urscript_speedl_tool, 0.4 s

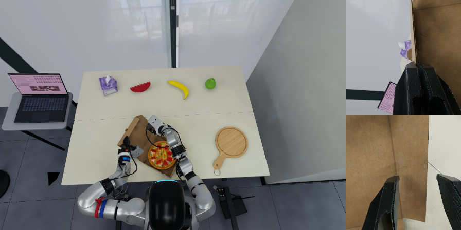R -146 951 400, -70 48 53, 59 -2 81, 36. L -244 880 293, -5 18 98, 30 94 -16, 2. Camera 1062, -1 90 43, 100 2 0

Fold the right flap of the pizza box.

speedl(in_tool([-0.005, -0.039, -0.003, 0.12, -0.01, -0.05]), a=5) # right
rq_move(141) # right
speedl(in_tool([0.000, -0.001, 0.000, 0.00, 0.00, 0.01]), a=5) # left
rq_move(255) # left
